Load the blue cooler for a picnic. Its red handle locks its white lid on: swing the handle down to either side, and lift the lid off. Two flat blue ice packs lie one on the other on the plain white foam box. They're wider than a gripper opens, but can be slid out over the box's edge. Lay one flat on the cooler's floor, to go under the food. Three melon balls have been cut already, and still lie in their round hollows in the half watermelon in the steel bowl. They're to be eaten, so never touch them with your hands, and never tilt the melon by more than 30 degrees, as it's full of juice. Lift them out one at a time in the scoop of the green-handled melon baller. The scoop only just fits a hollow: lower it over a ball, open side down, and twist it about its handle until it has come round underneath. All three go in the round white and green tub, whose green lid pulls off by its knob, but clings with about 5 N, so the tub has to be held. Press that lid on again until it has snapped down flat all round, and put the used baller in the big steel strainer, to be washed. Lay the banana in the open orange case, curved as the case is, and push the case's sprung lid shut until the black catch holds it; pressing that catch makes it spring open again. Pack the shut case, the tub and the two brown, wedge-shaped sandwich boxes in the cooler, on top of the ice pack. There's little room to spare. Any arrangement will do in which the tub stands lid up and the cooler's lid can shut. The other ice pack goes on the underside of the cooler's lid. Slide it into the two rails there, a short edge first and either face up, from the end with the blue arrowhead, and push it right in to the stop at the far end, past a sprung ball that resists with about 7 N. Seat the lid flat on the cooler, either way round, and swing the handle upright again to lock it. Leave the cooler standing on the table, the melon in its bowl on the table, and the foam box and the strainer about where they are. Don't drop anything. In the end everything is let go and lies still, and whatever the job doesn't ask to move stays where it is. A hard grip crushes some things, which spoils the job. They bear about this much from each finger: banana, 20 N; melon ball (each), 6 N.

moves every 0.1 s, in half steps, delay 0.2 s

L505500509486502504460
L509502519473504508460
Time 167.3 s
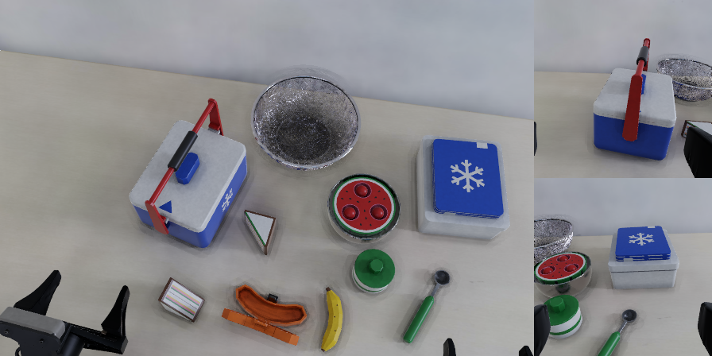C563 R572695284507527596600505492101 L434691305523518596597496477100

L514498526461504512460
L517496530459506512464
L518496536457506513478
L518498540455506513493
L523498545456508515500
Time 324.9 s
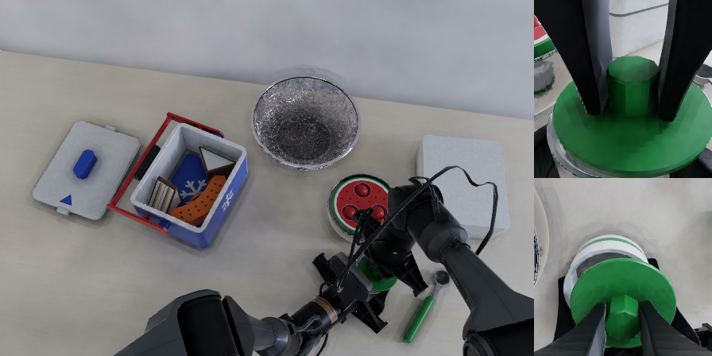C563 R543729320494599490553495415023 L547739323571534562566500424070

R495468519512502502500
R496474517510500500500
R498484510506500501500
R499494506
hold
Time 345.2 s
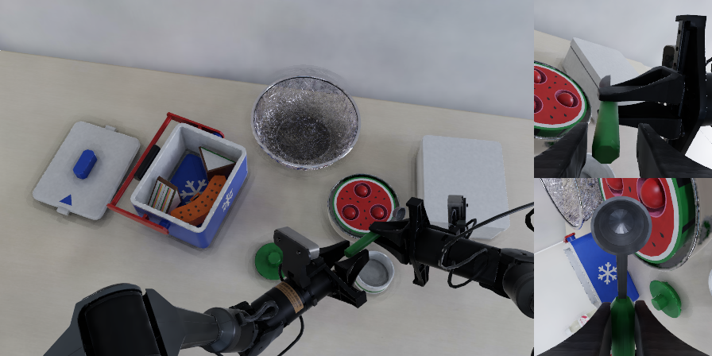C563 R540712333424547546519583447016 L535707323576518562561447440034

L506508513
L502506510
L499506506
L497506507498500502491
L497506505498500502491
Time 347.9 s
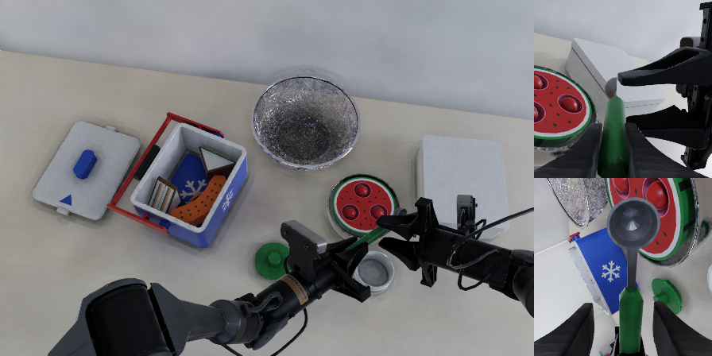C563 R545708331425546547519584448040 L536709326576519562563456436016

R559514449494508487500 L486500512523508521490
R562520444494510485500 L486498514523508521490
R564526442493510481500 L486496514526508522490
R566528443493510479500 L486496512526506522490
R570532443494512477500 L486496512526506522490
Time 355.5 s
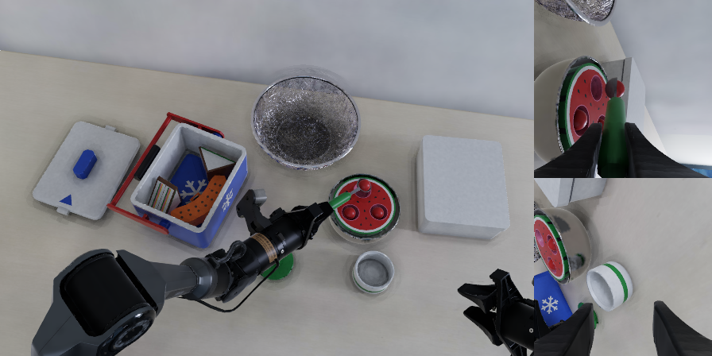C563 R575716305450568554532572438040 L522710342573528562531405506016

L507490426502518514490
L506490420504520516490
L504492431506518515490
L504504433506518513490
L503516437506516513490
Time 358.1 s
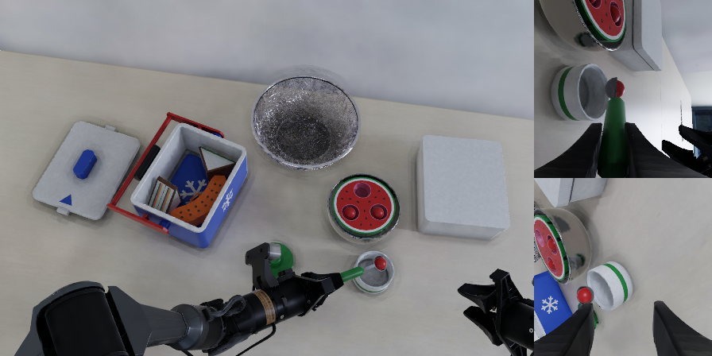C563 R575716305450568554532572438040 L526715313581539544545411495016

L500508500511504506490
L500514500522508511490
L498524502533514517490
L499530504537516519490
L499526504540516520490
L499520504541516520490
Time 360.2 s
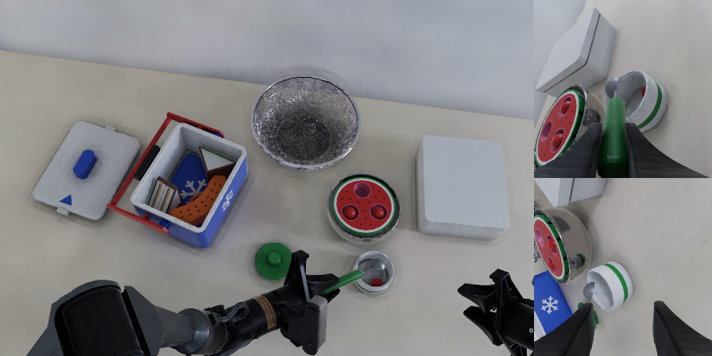C563 R575716305450568554532572438040 L525720311582538543502573431016

L464464566502480490490
L465482564503482491490
L468486557502484490490
L471490549503486491490
L474496542501488492490
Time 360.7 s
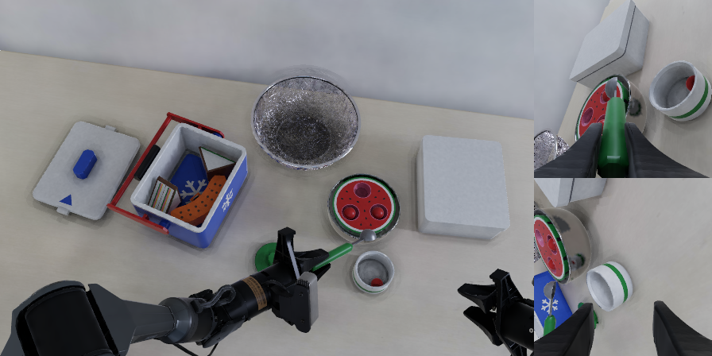C563 R575716305450568554532572438040 L519711321579532552512575435016

L477500536501488494490
L482500529499490494490
L489506522497494494490
L495510521495494495490
L499512518493494495490
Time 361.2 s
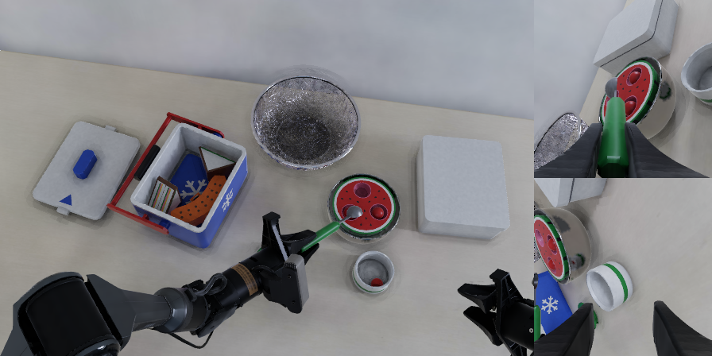C563 R575716305450568554532572438040 L516711328577528558518576438016

L501510518493496495490
L503506520493496495490
L505500519495496495490
L506496515497498494490
L506494511497498494490
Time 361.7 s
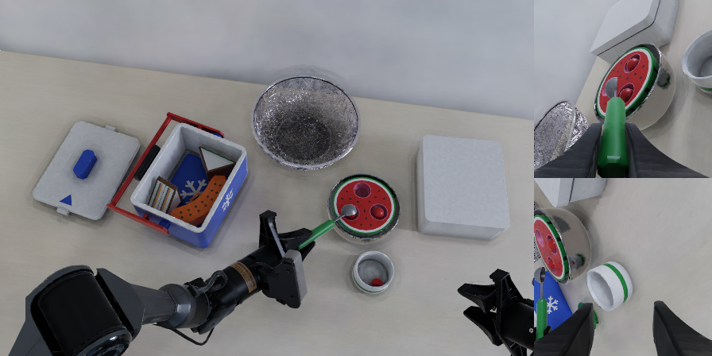C563 R575716305450568554532572438040 L515715330575531559520574436016

L505494509497498494490
L505492509497498494490
L505490507
L505490507
L503494506
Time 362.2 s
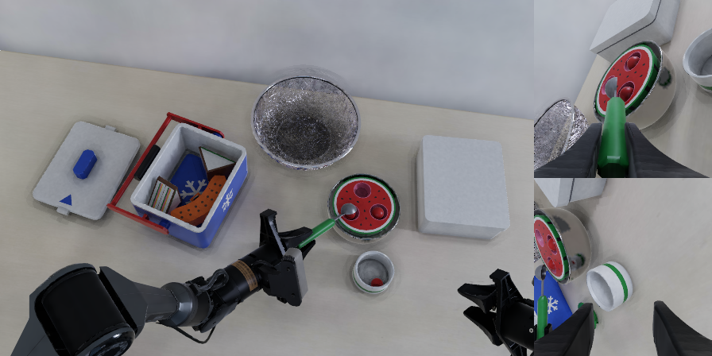C563 R575716305450568554532572438040 L515715331575530559521574436016

L503496504
hold
hold
hold
hold
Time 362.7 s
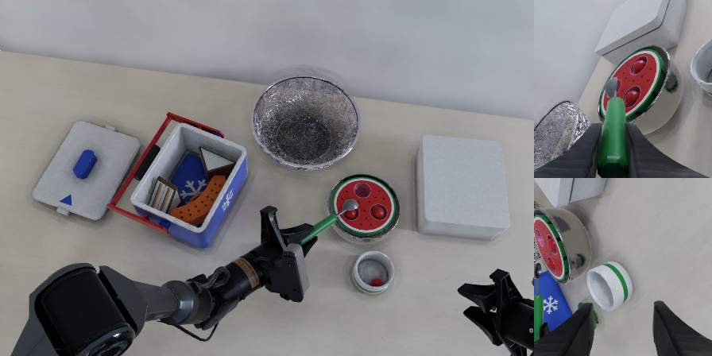C563 R575716305450568554532572438040 L516714331575529560523573435016

L502510498498502502490
L503518495
L503518495499502504490
L504518497
L502516502498500502490
L502516502496498501490
L500514502492498499490
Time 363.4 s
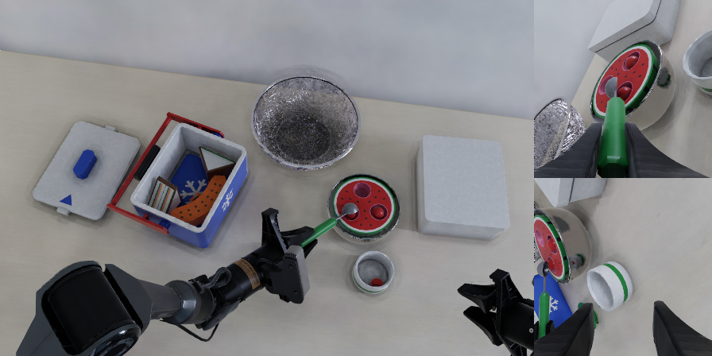C563 R575716305450568554532572438040 L516717331575532559521572434016

L501512504487494492490
L501510504480492487490
L500508502475490484490
L500504502475490482490
L500504500482492487490
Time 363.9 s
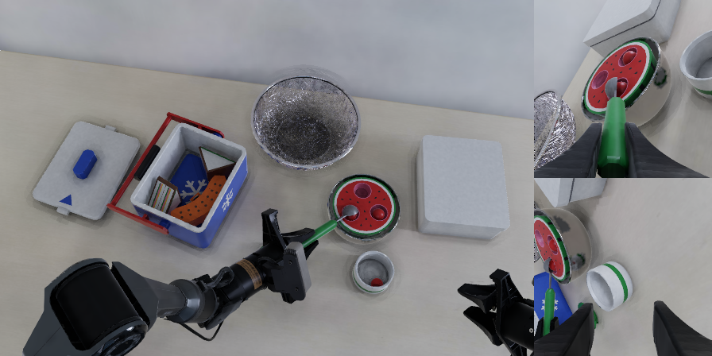C563 R575716305450568554532572438040 L517719332574533558527565429016

L498504500491496493490
L498504500
hold
hold
hold
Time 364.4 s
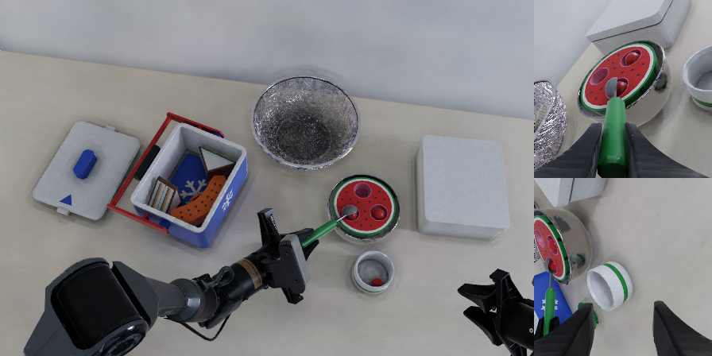C563 R575716305450568554532572438040 L517719332574533559534556425016

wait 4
L500500500477490481490
L498500502452480463490
L498500502436472449490
L498500502429470444490
L498500502428470442490
L498502500426470442490
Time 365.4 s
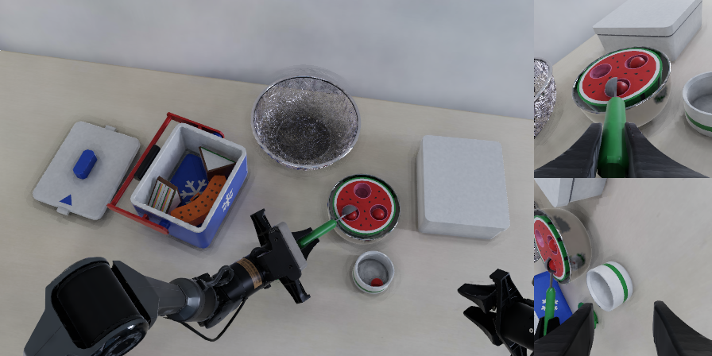C563 R575716305450568554532572438040 L517719332574533559555522419016

L498502500428470442490
L498502500429470444490
L498502500429470444490
L498504500429470444490
L498504500426470442490
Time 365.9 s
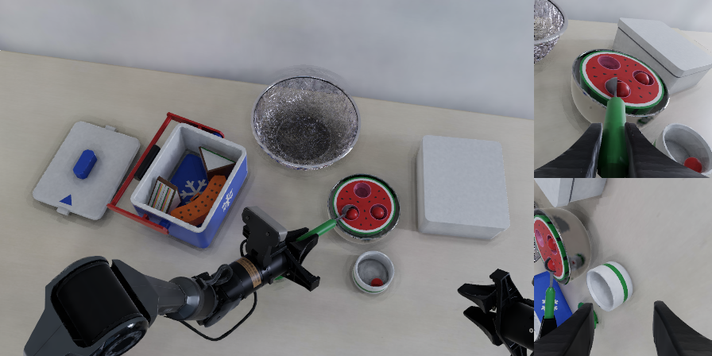C563 R575716305450568554532572438040 L517718333573533560568458440016

L498504500428470442490
L498502500445478456490
L498500498463484471490
L498490498474490478490
L498482498478490477490
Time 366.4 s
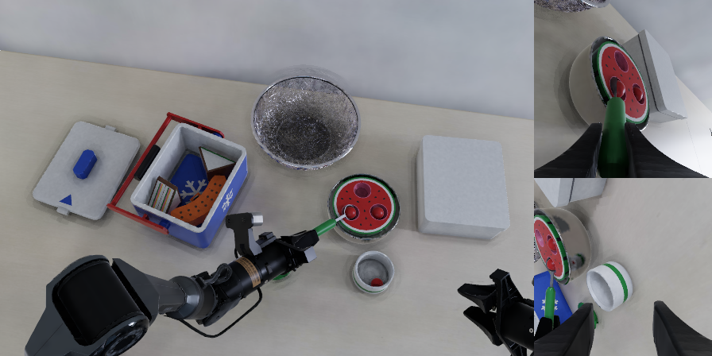C563 R575716305450568554532572438040 L516717334573533560553418481016

L497472496476490473490
L495462495475490471490
L499450480478494473490
L503444467480498477490
L517442441489510494490
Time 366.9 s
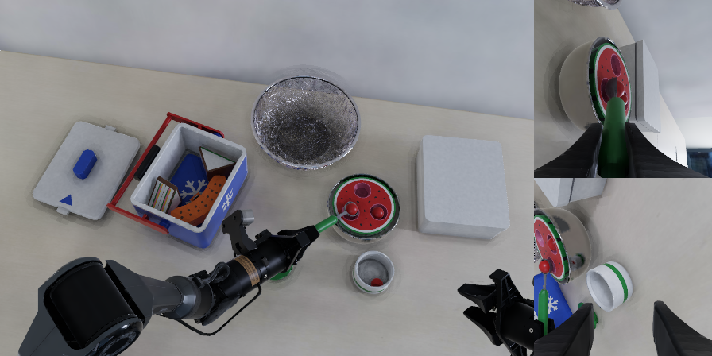C563 R575716305450568554532572438040 L516712334574530560538407500016

L534444416495522509490
L539478409501526518490
L536510420505526521490
L530524435507522519490
L520516457506516513490
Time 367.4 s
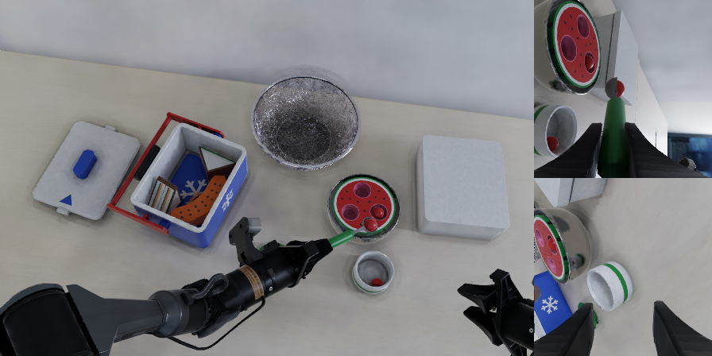C563 R575716305450568554532572438040 L522704320580533550538408501016

L510524474503510510490
L506532485503506506490
L506534487503504506490
L506528487505506503490
L502524488505504503490
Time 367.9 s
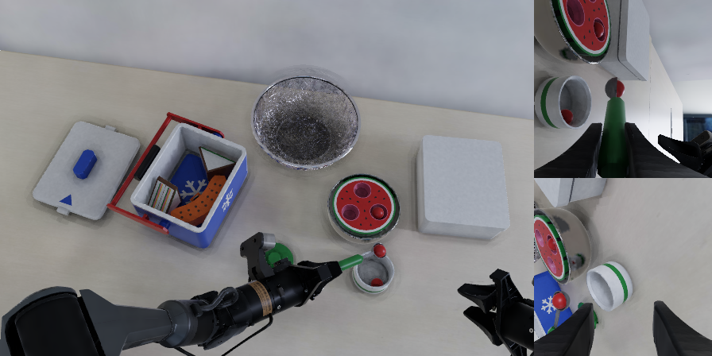C563 R575716305450568554532572438040 L525709315581537546543410498016

L500522488505504503490
L500520488505504503490
L500520490505504503490
L500518490505504503490
L500514490
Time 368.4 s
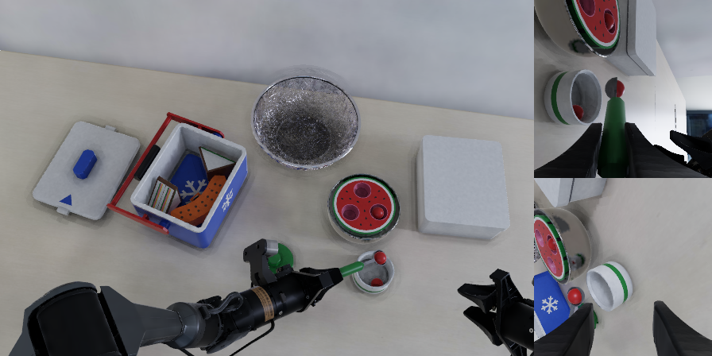C563 R575716305450568554532572438040 L525713314581537545543410497016

L500508490
L499504492
L499504492
L499504492
L499504492
L499502494
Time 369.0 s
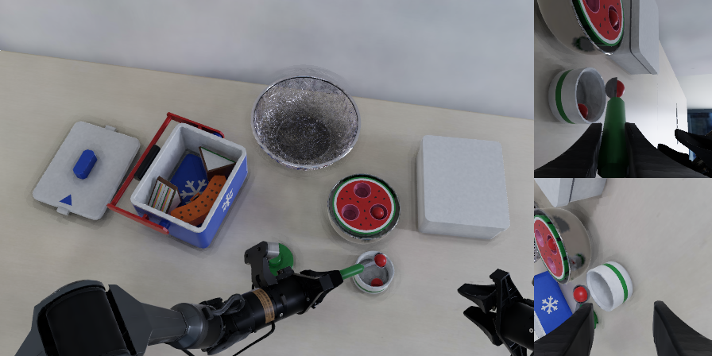C563 R575716305450568554532572438040 L525714314581537545543410495016

hold
hold
hold
hold
hold
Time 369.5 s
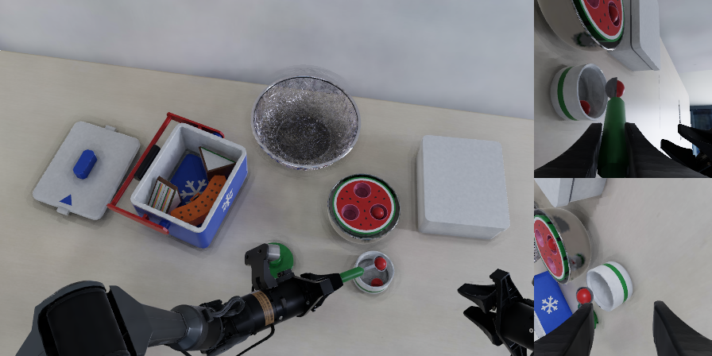C563 R575716305450568554532572438040 L525715313582537544544411494016

L498508502511504504490
L499514504522508511490
L499524506533512517490
L499532506538514521490
L499528504540516520490
L499522504540516520490
L499512504568526534490
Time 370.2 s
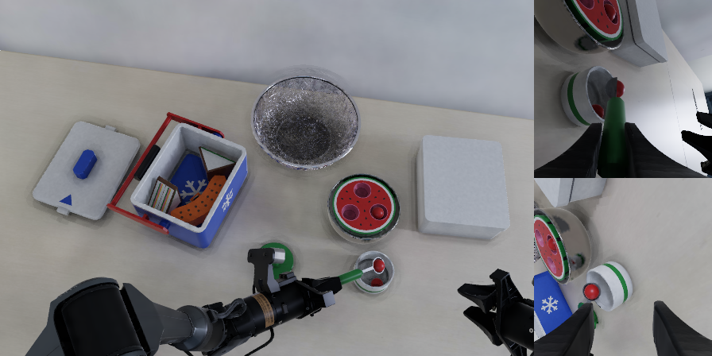C563 R575716305450568554532572438040 L526720312582537544552419472016

L499506506594538548490
L499502506612546560490
L499502504619548563490
L499502504619548565490
L499500504619548565490
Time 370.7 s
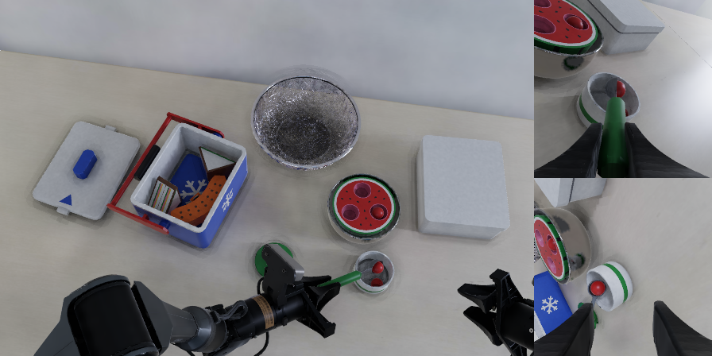C563 R575716305450568554532572438040 L526722312582536544554473420016

L499500504619550565490
L500500502619550565490
L503498495593540551490
L506494489566530536490
L507476491533514517490
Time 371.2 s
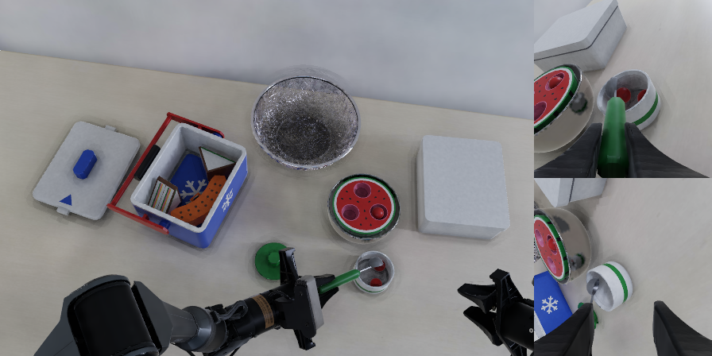C563 R575716305450568554532572438040 L525723312583536543513561422016

L503460495513506508490
L500442512504498501490
L500430526500494498490
L501426561503488493490
L503426589504482489490
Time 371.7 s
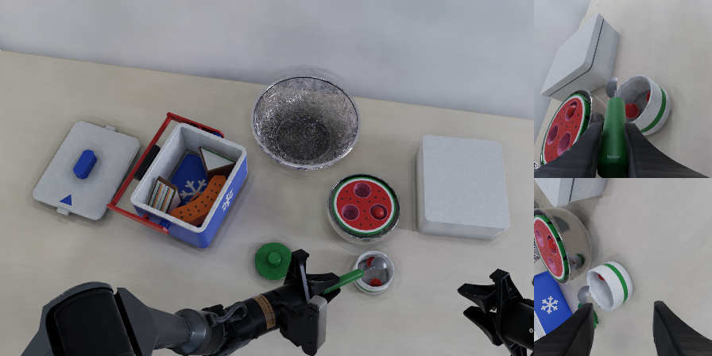C563 R575716305450568554532572438040 L525716311583536543503573432016

L504456590504482489490
L505486572503486491490
L505506556501490494490
L505512544501492494490
L505504536501494494490
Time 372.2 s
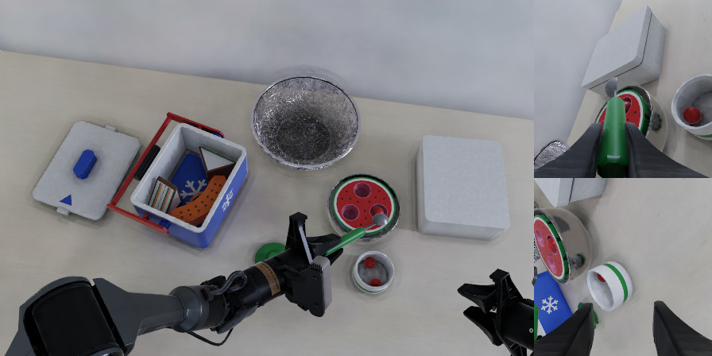C563 R575716305450568554532572438040 L526710326580531552513575435016

L508500527499494492490
L510500523497496494490
L511502521497496494490
L511504519495496493490
L509506519495496493490
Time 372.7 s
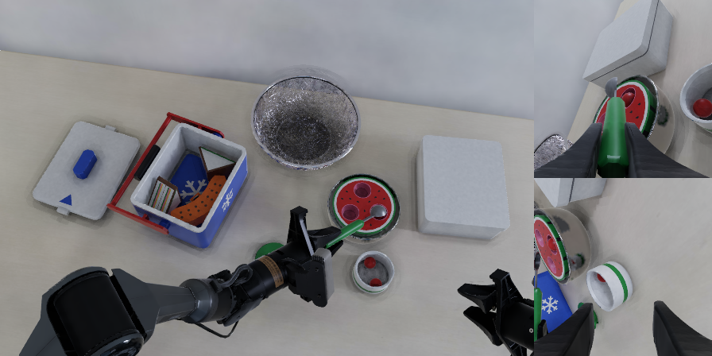C563 R575716305450568554532572438040 L527712330579530554515575436016

L509504519493496493490
L507498517495496495490
L506494513497496494490
L503494510
L503494510
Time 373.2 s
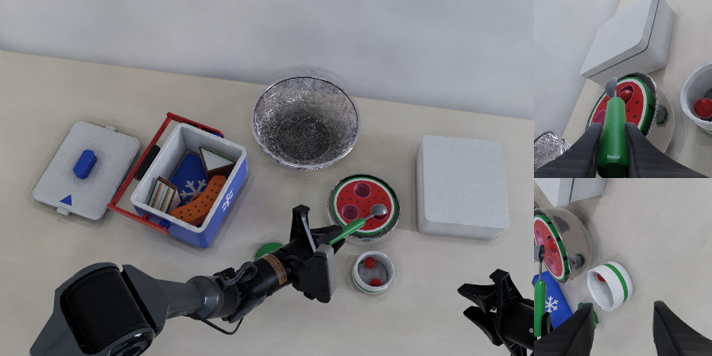C563 R575716305450568554532572438040 L528714331578530554516574435016

L502492512
L502492512
L501494508
L501496506
L501498504
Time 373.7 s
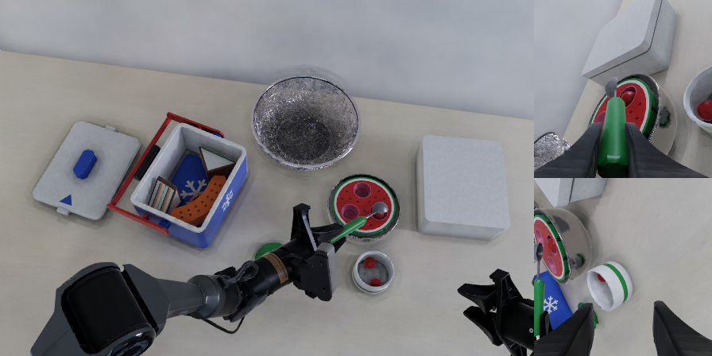C563 R575716305450568554532572438040 L528714332578530555518573435016

hold
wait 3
L500510500498500502490
L500518500
L500516500498500502490
L500516502498500502490
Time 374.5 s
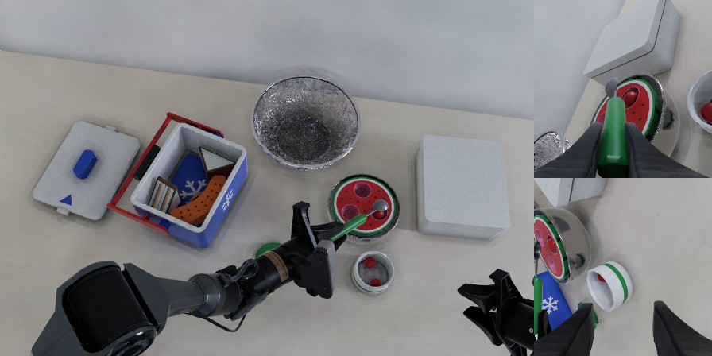C563 R575716305450568554532572438040 L528714332578530555519573434016

L500512502498500502490
L502512502496500501490
L502514502492498499490
L502512502485496492490
L502512500480494489490
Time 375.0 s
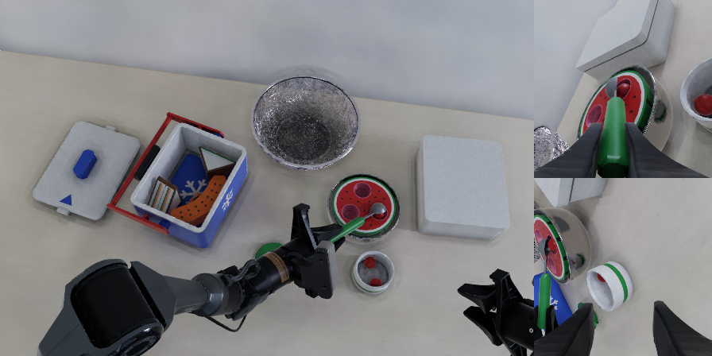C563 R575716305450568554532572438040 L528718333577532555519571432016

L502508500476492486490
L500508500473492484490
L500506498480494489490
L498506498489498496490
L498506498
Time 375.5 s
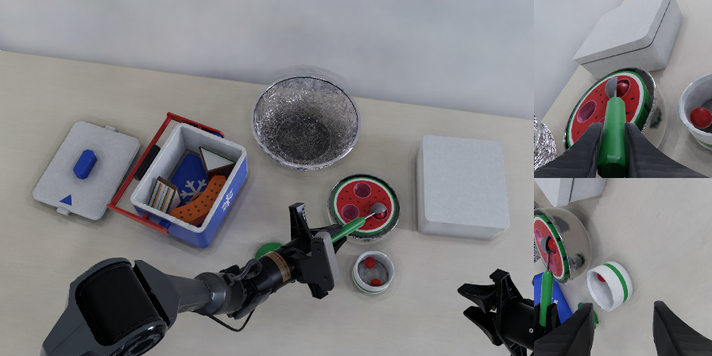C563 R575716305450568554532572438040 L529718333577532555531557424016

L500506498
L498506498
L498506498
L498506498
L500504498
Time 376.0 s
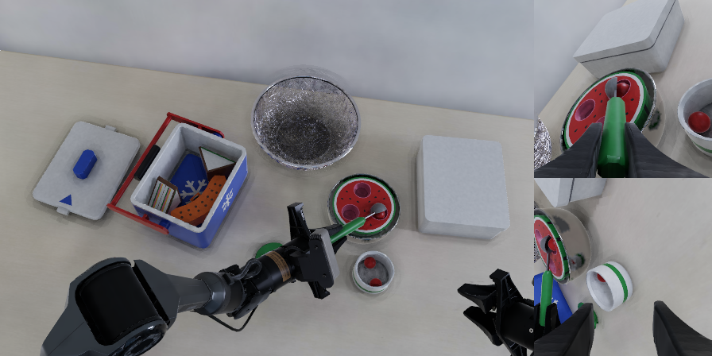C563 R575716305450568554532572438040 L529718333577532555531556423016

L500504498
hold
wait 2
L500500500470488478490
L498500500441476458490
L498500502420468441490
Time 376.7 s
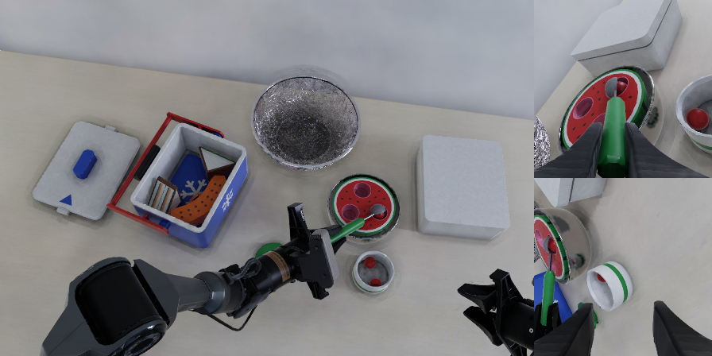C563 R575716305450568554532572438040 L529719333577533554533553422016

L498502502413464436490
L498502502411464437490
L498502500411464435490
L498502500409464435490
L498502500409464435490
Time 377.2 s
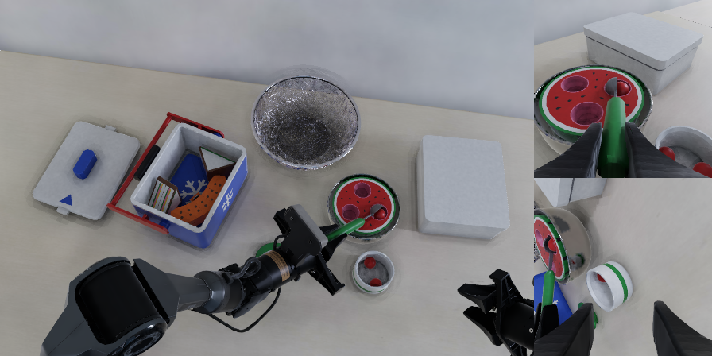C563 R575716305450568554532572438040 L529718333576533556563483424016

L498504500411464435490
L498504500411464437490
L498502500434474453490
L498502498457482468490
L500494498472490478490
